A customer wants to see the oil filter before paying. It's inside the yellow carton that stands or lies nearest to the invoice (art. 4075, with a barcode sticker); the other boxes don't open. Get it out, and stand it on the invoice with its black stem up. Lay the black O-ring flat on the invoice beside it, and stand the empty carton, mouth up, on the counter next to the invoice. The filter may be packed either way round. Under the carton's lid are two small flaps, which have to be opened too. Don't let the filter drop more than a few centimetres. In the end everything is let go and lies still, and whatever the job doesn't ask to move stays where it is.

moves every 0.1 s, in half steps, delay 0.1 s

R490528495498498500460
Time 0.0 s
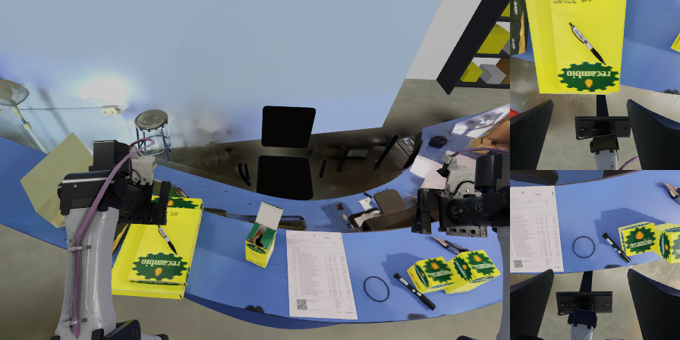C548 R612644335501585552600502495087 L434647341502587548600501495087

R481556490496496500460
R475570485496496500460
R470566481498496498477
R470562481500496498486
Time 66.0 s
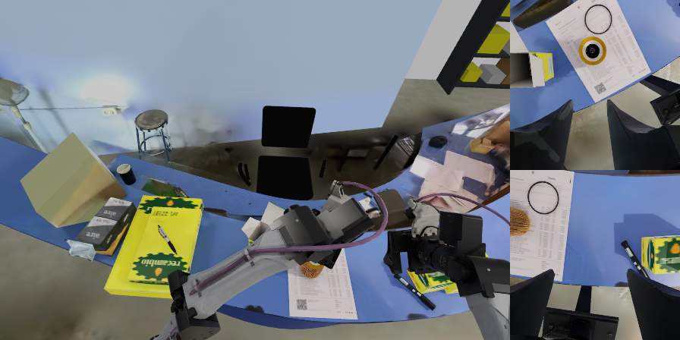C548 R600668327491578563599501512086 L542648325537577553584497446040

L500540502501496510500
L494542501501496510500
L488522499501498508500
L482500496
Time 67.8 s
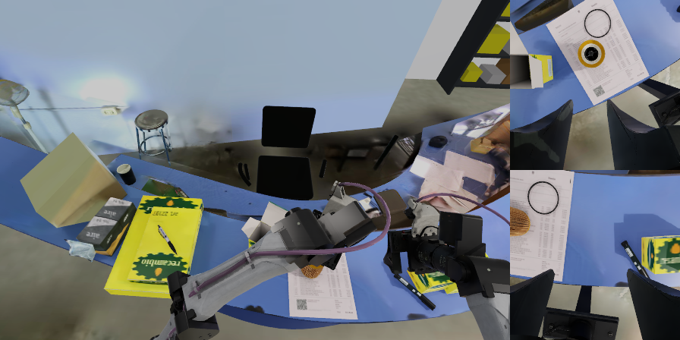C548 R600668327491578563599501512086 L543653326533578553585500447040

L496506500
L496504500
L496506500
L496504500
L496506500
L496504500
L496504500
L496504500
L496504500
L496504500
L496504500
L496504500
L496504500
L498504500
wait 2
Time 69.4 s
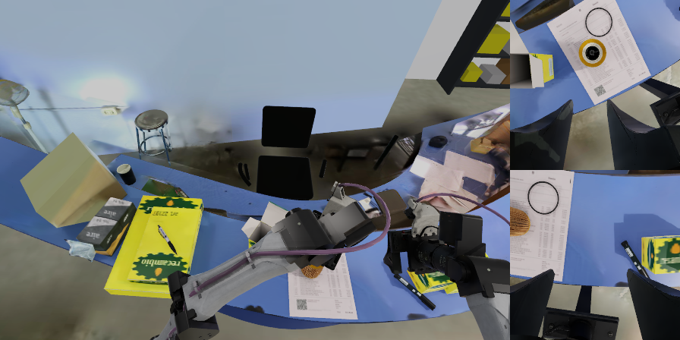C548 R600668327491578563599501512086 L543653326532578553585501447040

hold
hold
hold
hold
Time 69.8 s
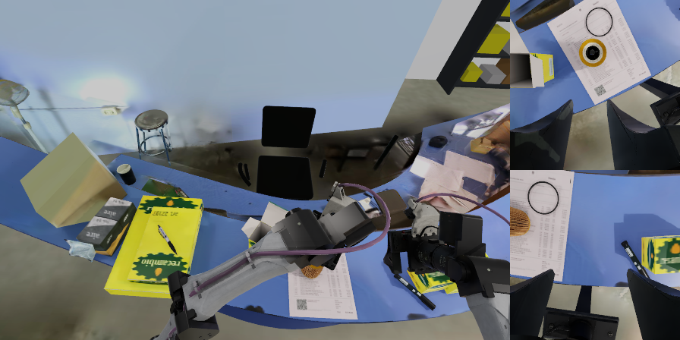C548 R600668327491578563599501512086 L543653326532578553585501447040

done
